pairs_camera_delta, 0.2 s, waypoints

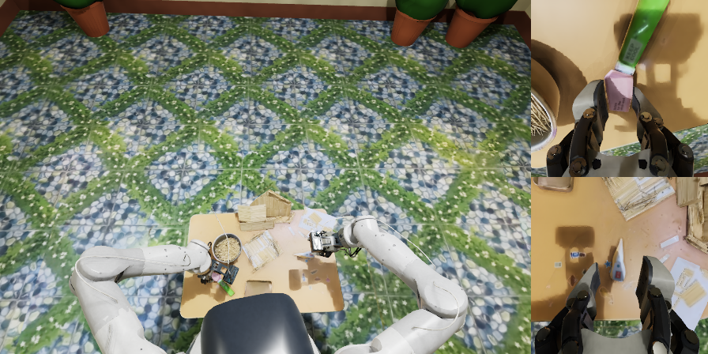R 185 281 1168, -69 37 62, -7 -89 46, 44. L -214 409 1211, 14 56 82, -35 80 -49, 29. Camera 1275, 2 -49 -87

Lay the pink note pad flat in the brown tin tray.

R: position x=+0 y=+0 z=+0 rotation rx=+0.0 ry=+0.0 rz=-0.1 grip=-1 | L: position x=+0 y=-2 z=-4 rotation rx=-0.1 ry=-0.1 rz=-0.2 grip=-4
